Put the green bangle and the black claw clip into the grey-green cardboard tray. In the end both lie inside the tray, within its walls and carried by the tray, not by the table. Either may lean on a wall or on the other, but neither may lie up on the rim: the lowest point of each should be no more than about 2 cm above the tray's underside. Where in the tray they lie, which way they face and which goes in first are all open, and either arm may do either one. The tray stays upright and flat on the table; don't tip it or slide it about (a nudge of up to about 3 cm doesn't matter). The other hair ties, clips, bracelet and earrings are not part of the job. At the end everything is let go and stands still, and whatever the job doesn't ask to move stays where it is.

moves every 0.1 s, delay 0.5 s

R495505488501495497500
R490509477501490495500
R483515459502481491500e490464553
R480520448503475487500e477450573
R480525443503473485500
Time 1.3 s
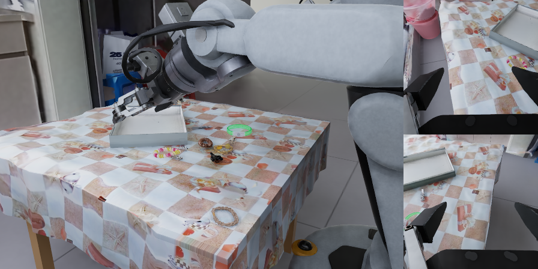C521 R547548556420556523528501596099e692505508 L463553412444558559572498569099e572509308

R480525444503473486500
R480526445503473486500e442496548
R480527447504473486500e433502542
R478530445504472485500e416488546
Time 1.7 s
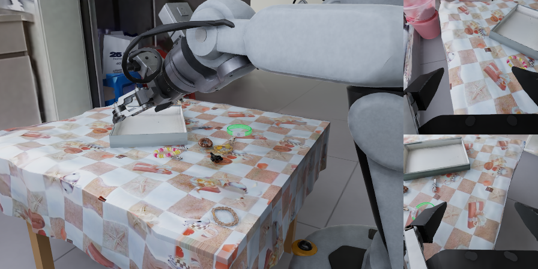C521 R542552544423563509509497600099e688498521 L463553412444558559572498569099e572509308

R478535443505469484500e396475548
R483538450505470484500e397473540
R487540459507472484500e400474531
R494531480507480488500e427476521
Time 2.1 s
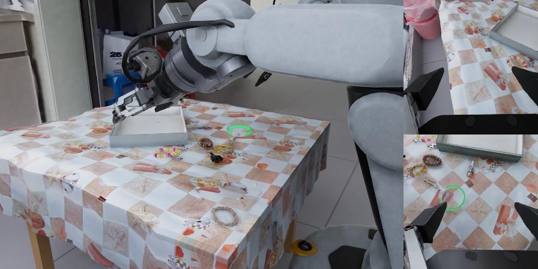C521 R534562522438577485471495596099e669488545 L463553412444558559572498569099e572509308

R499519498506489493500e460482511
R501507506503498497500
R501502501
hold
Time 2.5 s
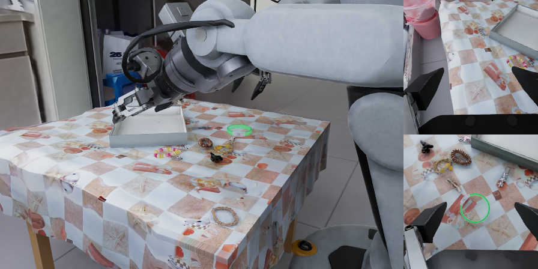C521 R527569503453583470446499584099e647487555 L463553412444558559572498569099e572509308

hold
hold
hold
hold
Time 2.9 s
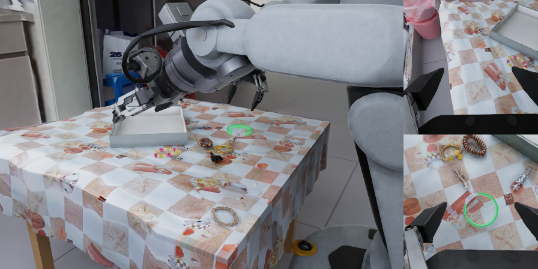C521 R526576501464588470436500576099e631482560 L463553412444558559572498569099e572509308

R501511503
R501521506
R503534508
R502539508
R503533505e491505499
R502524502e491501500
R500516501
